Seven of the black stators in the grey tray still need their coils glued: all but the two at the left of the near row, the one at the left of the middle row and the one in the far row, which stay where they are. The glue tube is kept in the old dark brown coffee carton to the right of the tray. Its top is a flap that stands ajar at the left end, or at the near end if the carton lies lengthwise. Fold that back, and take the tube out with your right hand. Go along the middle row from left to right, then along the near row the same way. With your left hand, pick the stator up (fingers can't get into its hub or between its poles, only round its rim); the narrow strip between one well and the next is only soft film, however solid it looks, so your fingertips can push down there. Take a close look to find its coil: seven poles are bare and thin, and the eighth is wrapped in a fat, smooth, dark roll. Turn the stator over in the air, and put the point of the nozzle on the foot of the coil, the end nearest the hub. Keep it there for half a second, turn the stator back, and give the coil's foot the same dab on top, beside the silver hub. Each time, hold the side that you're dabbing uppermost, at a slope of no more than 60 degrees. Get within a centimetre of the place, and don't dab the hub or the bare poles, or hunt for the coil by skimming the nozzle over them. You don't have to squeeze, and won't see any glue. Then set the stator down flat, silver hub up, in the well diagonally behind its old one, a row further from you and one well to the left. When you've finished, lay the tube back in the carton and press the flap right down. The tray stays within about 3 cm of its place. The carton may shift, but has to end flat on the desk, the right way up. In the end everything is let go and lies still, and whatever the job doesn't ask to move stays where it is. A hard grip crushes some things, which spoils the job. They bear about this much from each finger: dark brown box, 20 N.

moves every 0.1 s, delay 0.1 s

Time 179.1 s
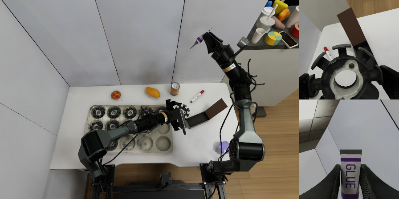C560 R553604381438451562542546578023 L547701351575543551531545416083

L519437533517498477490
L516435531518498477490
L512434529518498477490
L508434527518498477490
L503435525517497477490
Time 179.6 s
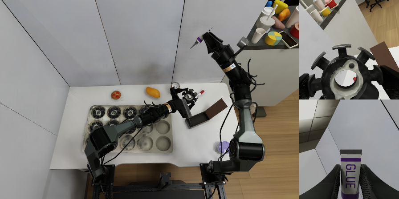C560 R553604381438451562542546578023 L554683364580511559546552428083

L500435523518497478490
L496435520519497478490
L492436519519497478490
L488437516519497478490
L485438514519497478490
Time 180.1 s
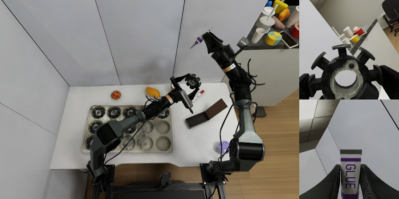C560 R553604381438451562542546578023 L554665374576478561561553442083

L482440510520496479490
L479442508520496479490
L476444505520496480490
L473447504520496480490
L470450501520496480490
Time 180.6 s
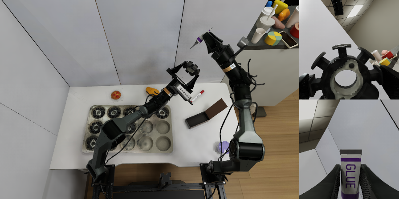C560 R553604381438451562542546578023 L548648380564447555576549458083

L469452499520495480490
L471459496518496483490
L473465494515496485490
L478472494512498488490
L482476494509498491490
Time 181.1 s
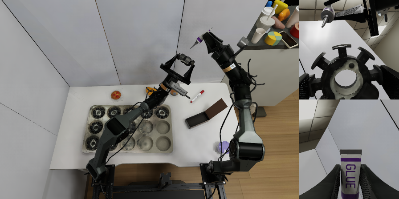C560 R553604381438451562542546578023 L540638381549425545587541473083

L487481495506499494490
L491484495504500496490
L492486495503500497490
L493486495503500497490
L493486495503500497490
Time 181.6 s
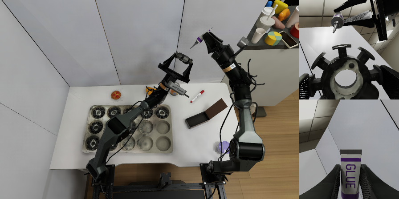C560 R553604381438451562542546578023 L538636380547423543588539475083

L493487495502500497490
L494488496502500498490
L495490497
L496492497
L497494498
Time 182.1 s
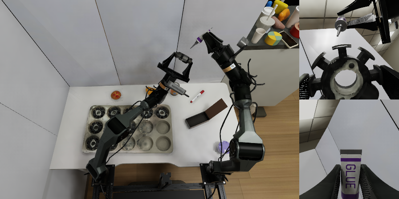C560 R553604381438451562542546578023 L537634380545421542589538475083

L499497498
hold
hold
hold
R501507506
R501515512
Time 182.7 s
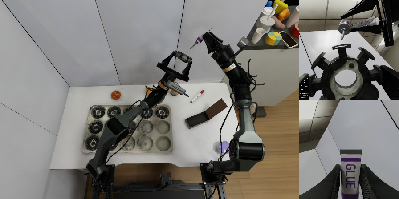C560 R553604381438451562543546578023 L536633379545421541589538476083

R502521516
R502526519
R502527519
R501525517
R501518512
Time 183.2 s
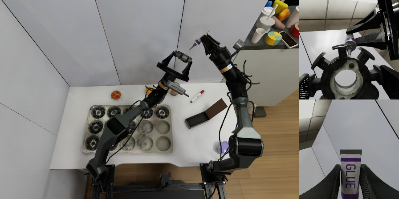C560 R554613387439452562543546578023 L536633379545421541589538476083

R499515505
R497514501
R496513499
R497508498
R496505495
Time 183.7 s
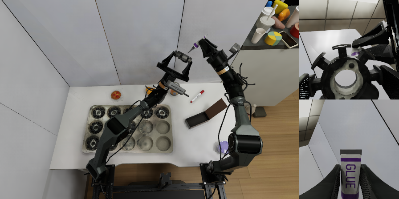C560 R554619389439453563543547577023 L536633379545421541589538476083

R495503493
R495501493
R495501493
R495502492
R496501493
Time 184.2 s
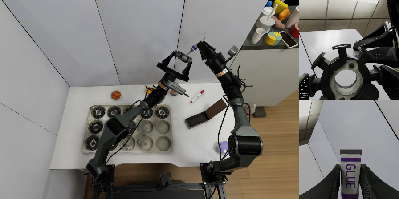C560 R552621387439453563543547577023 L536633379545421541589538476083

R497499495
R496499495
R496499496
R496499496
R496499496
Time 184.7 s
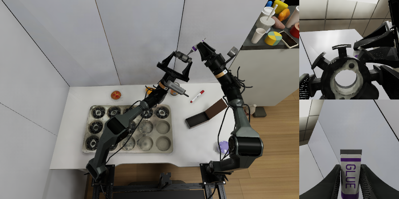C560 R553621387440452564544547577023 L536633379545421541589538475083

R497499496
R497499497
R497499497
R497500498
R498500498
R498500498
R498500498
R498500498
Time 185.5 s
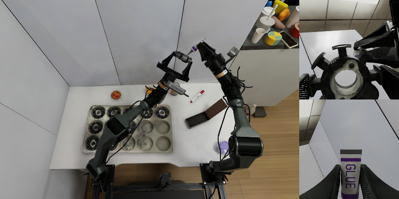C560 R553621386439451563544546577023 L536633379545420541589538475083

R498500499
R498500499
R498500499
R498500499
hold
R502489500506502497490 L499500504496500502490
R505478501511505495490 L498500506492499505490
R502475499515507492490 L495502508486499509490
R501480502515511491490 L491504509482499511490
R499489502512512490490 L487507506481499511490
R496495501511512490490 L485510504480499511490
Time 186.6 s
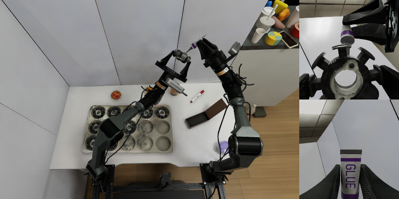C560 R549613382436446554548527584023 L535634381554436555584544469083

R494499497509512491490 L483515501480499511490
R491501492509511491490 L481519498480500511490
R488506488507510491490 L479523494480500511490
R486510487506509491490 L478525491480500511490
R485514487504508491490 L478527488481500510490
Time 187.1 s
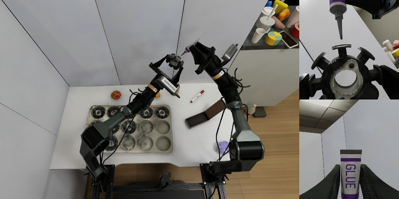C560 R540614373431447549553509584023 L527642380562466571576548456083

R485517488503508491490 L478527487482500509490
R485520489502507492490 L478527485483500507490
R484522490501506492490 L479527484484501507490
R484524491500505492490 L480526483486501506490
R484524492500505492490 L480525483487501506490
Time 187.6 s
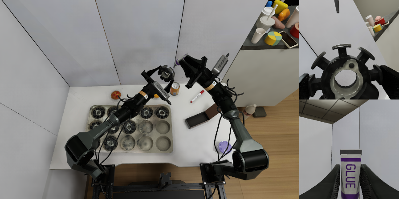C560 R529620361425451544552499586023 L519655372565494576570544443083

R484526492500504492490 L481524483488500506490
R484527493499504492490 L482524482489500506490
R484529494499503492490 L483523482490501506490
R483530495499503492490 L484523482490501505490
R483531495498503492490 L484522482491501505490
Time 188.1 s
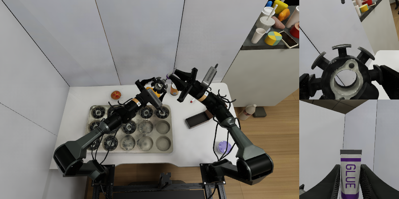C560 R518631350418458538545493589023 L511667363566516573564540434083

R483531495498502492490 L484522482491501504490
R484531496498502492490 L485521483491500504490
R483531497498501492490 L485520484491500503490
R482532497498501492490 L486519484491500503490
R482533497497501492490 L486519485493500503490
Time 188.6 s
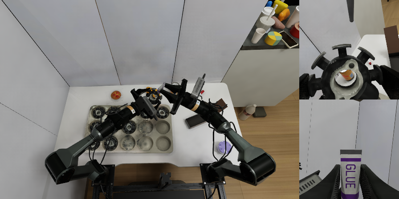C560 R510641341412464532537491592023 L505676355566530569560535428083

R482535498497501491490 L487518485493500503490
R482535500497501491490 L487518485493500503490
R481536500497500491490 L488517485493500503490
R480538501497500490490 L489517486494501503490
R479539500496500490490 L490517486494501502490
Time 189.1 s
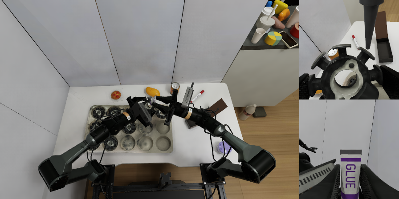C560 R501652333407472523527490596023 L499684347564541564557530424083

R480537501497500490490 L491515487495501502490
R486530506498502492490 L493510492496500502490
R491526512498504494490 L497504498
R493524516499505495490 L499501502
R494524518499506496490 L500499504
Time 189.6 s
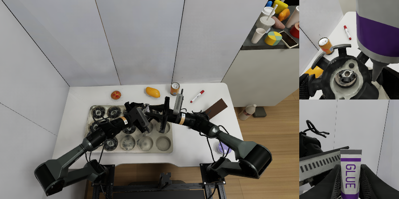C560 R495662329404479518520490597023 L497689342564547560555526421083

R494522517499506498490 L501498504
R497516516499506498490 L500498504
R498514516499506498490 L501498504
R498514516500506498490 L501498504
R498515516500506498490 L501498504
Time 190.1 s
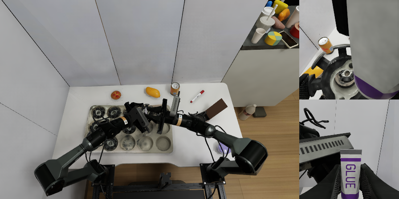C560 R493666329404479518521490597023 L497689342564547561556526421083

R499514516499506498490 L501498503
R502513517499506498490 L501499502
R504513519499505498490
R505513520499505498490
R504512519500506497490
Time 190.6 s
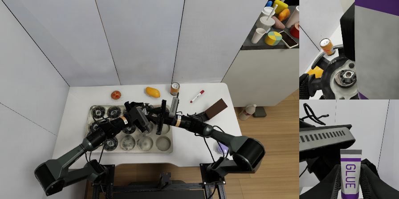C560 R493669330404478518521491597023 L497688343564546561556527422083

R503511517500506497490
R502510516500505496490
R502509516500505497490
R502509516499505497490
R502508515499505497490
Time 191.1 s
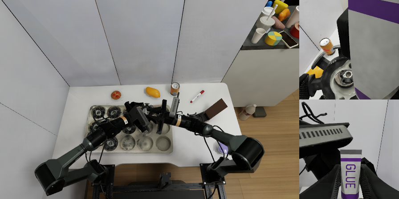C560 R493670331404479519521491597023 L497688343564546561556527422083

R502506513500505497490
R501505510500504498490
R501503507
R501502506
R501501505
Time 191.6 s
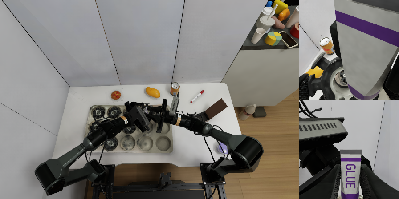C560 R493671332404480521523491597023 L497689343564547562556527422083

R501502505
R500502504
R500502503
R500502503
R500502502
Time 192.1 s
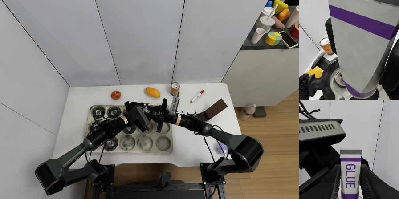C560 R493671333405480522524490597023 L497689343564547562556527422083

R500502501
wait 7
R503487501
R505472500500499500490
R505473500
R510467501 L501509503499501504490
R514462501500498501490 L502519506498502508490
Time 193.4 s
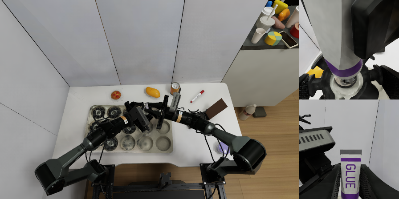C560 R495665337405483526527491596023 L497688343564546562556527422083

R517456502 L503527508497503512490
R511464495500496502490 L502525507496503510490
R509473500497499503490 L502532508495503512490
R511479509495503502490 L502539510494504515490
R513485519493507502490 L501547511492506518490
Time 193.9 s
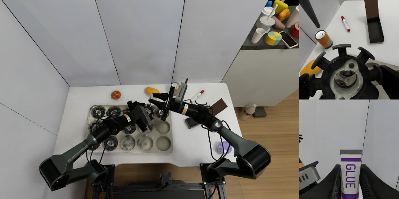C560 R501657345407485534535493593023 L498697346559557557549531418083

R513490522492508502490 L499551511491507520490
R512495522492509503490 L498552508491508520490
R512497524491509504490 L497551507490508518490
R513499525490510504490 L495551504489509518490
R514500525490510504490 L494552503488510517490
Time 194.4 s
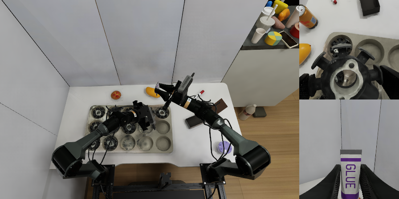C560 R508659360416493554554503584023 L498716349548576543532530410083

R515500524490510505490 L492552500487511517490
R515500524490510505490 L491552498486511516490
R516501523490510506490 L489551495485511515490
R517502522490510506490 L488551493485512515490
R518503521490510506490 L488551491485512513490
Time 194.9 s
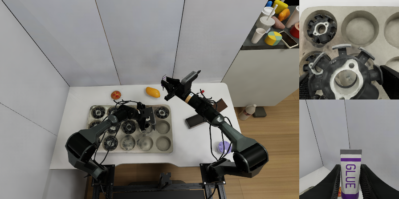C560 R517665374430503571571515569023 L495734350536590523513520403083

R519503520490511506490 L487551490484511512490
R519504519490511506490 L489551489486509509490
R519505518491511506490 L490550489489507507490
R520505517491511506490 L492549490492505504490
R520506516491511506490 L494548492494502503490
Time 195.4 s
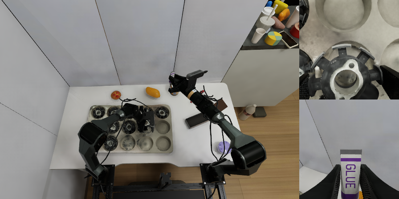C560 R530674387449518584585527546023 L493753348528596507500508400083

R521506514491511506490 L494544493495501502490
R522507513491511506490 L494540492496500502490
R522508512491511507490 L493534492496500502490
R522508511490512507490 L493531491496500502490
R522509509490512508490 L493523490495501502490
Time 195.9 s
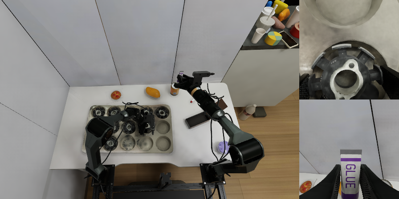C560 R542683393466532588591534523023 L493764349528596508500508400083

R522510508490512508490 L492517489495501502490
R522511506490512508490 L492512490495500502514
R522511505490513507490 L493511490496500502511
R518509503492511507490 L492496492496500502507
R515506502493510507490 L492480494496500502500
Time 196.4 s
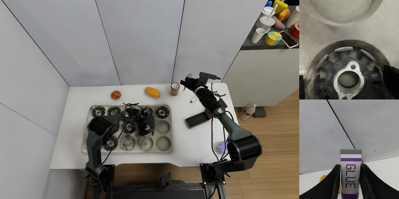C560 R555695396483550585592539495023 L493765349528596507500507400093

R512504502495509507490 L492469495496500502500
R511503501495509507490 L486465496498499501500
R510504500495509506490 L478466496500498501500
R510504500495508506490 L474468496501497501500
R510505499495509507490 L470471494501497502500
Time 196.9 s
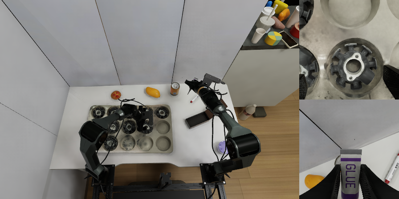C560 R564703395495563578589539475023 L490748352531594513503513401093

R510505498494509506490 L467474491501496502500
R510505497494509506490 L466476489501496502500
R510505496494509506490 L464477487502496502500
R509506496495510506490 L464478486502496502500
R509506496495509506490 L464480485502495502500
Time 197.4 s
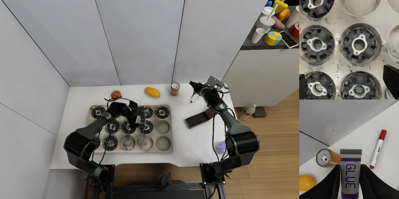C560 R572711391502575566582537456023 L479732352532592525510523403093

R508505495494510506490 L463481483503495502500
R508505494494510506490 L463482482503495502500
R507505494494510506490 L463483481503495502500
R507506492494510506490 L463484478503494503500
R506506491493511507490 L463486476503494503500
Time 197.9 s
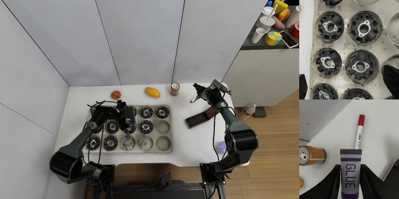C560 R578719386507586551572531438023 L466719349530587539518535408093

R505505492494510506490 L467490477502495503500
R505506489492511506490 L468492476502494503500
R505509486490513507490 L468493475503494504500
R504511482488514508490 L467495472504494504500
R503513481487515508490 L467496471504493504500
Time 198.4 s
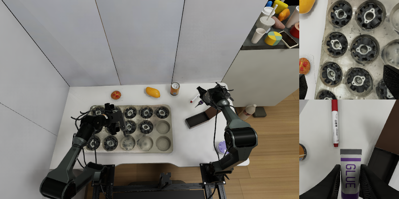C560 R582726377507595530560520423023 L454709341525582552525547415093

R501516481487515508490 L467498469504492504500
R500520481487514508490 L468500469504492504500
R499525485488512507490 L469503467504491504500
R498530488490511506490 L470504467504491505500
R497520495495508503490 L480508476500494504500
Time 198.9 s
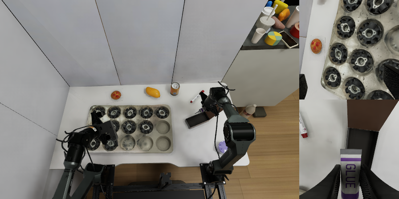C560 R584737368500600506545506411023 L442703331516573567533560427093

R497520497497506502490 L489511486497497503500
R498520500499505501490 L495514492495498502500
R499522501500505500490 L497514494495499502500
R499515504502504500490 L497513495495499501500
R499511507504503499490 L498512496495500501500
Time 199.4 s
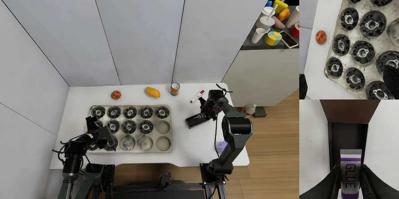C560 R584747363497600495541497409023 L439703328512572568534562429093

R499510508505503499490 L499510496495500501500
R499511508505502499490 L501507497496500500500
R499510508505502499490 L501505499
R499508509505502499490 L500503500
R499507509505502499490
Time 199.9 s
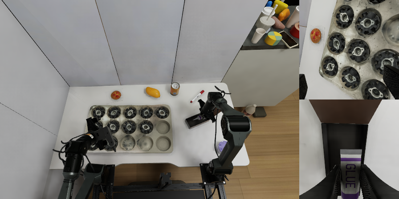C560 R584751363497600495540496408023 L439706327511575566535559427093

R499507509505502499490
R499507509505502498490
R499504509505502498490
R499502509505502498490
R499500509505502499490
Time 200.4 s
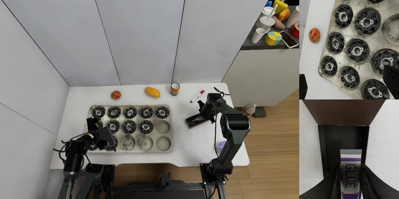C560 R584754363497600494540496408023 L439706327511575565535559427093

R499499509506502499490
R499499509506502499490
R499499509506502498490
R499497508505501499490
R499497506503500499490
R499497503
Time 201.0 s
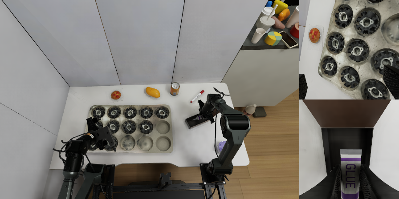C560 R584754364497600498537499407023 L439706327511575565535559427093

R500498502
R501498502
hold
hold
hold
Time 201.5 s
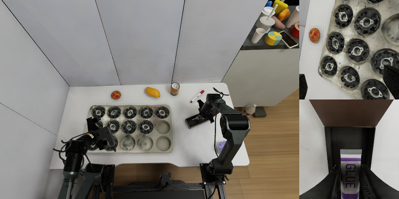C560 R584754365498600498538499408023 L439706327511575565535559427093

hold
R500509501
R500519501
R500526500
R500532497
R500529495
R500525496
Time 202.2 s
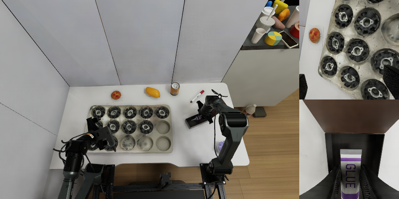C560 R584762366498600500538501407023 L439706327511575565535559427093

R500522496
R500521496
R500515495
R499510495
R499507495498499500514
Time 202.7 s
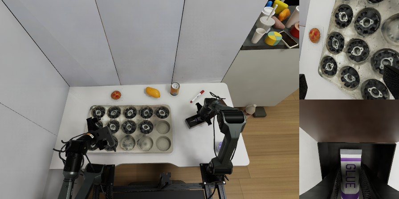C560 R584767366498600500538501407023 L439706327511575565535559427093

R500506495498499500506
R500506495
R500506495
R499505495
R500503496
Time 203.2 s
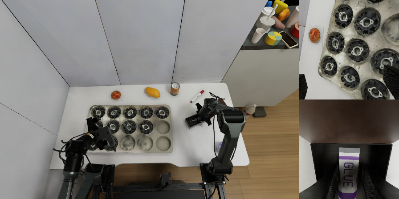C560 R584767366498600500538500408029 L439706327511575565535559427093

R500502497
R501484498
R501465499
R510451506502500499471
R519443515504500498471
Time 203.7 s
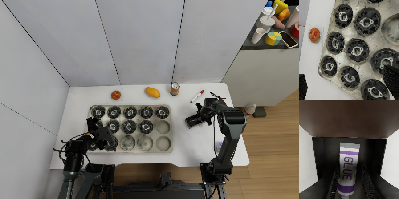C560 R584761365498600499539500408014 L439706327511575565535559427093

R533443523507500497486
R542444525508500495500
R547444522509500494500
R549443519509501493500
R550443514508501493500
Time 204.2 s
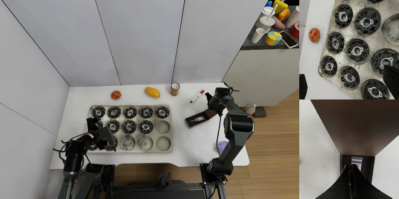C560 R599740375504599509539507408000 L439706327511575565535559427093

R550443511507501492500
R547457509505501494500
R544469509503501495500
R538490510500500497500
R533508510497500499500
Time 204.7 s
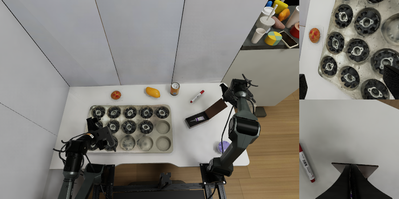C560 R617726380511598516539510408000 L439706327511575565535559427093

R521522507494500501500
R512527503493501502500
R505528501493501503500
R503528501493501503500
R501513500496501502500
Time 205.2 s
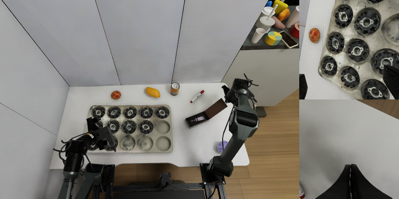C560 R622740381508600505539501408000 L439706327511575565535559427093

R498499499500501500500
R496489499503501499500
R494486499504501499500
R487480496504501499500
R480475495503501500500
